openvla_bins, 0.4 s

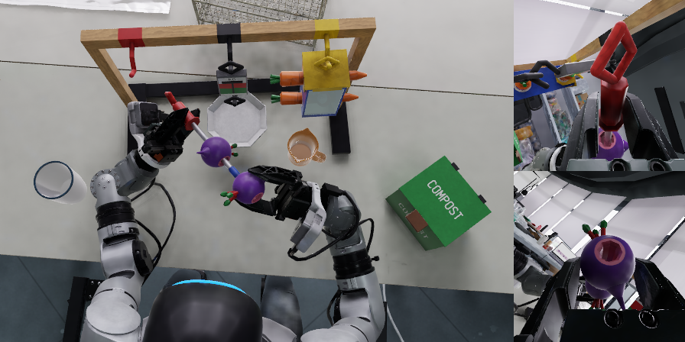R -15 21 704, -87 -25 -42, 46 -71 -53, 48. L -107 -91 762, 65 -57 -51, -59 6 -81, 18. Camera 927, 0 -25 -97

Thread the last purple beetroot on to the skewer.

119 118 133 128 128 128 11 128 128 128 128 128 128 2
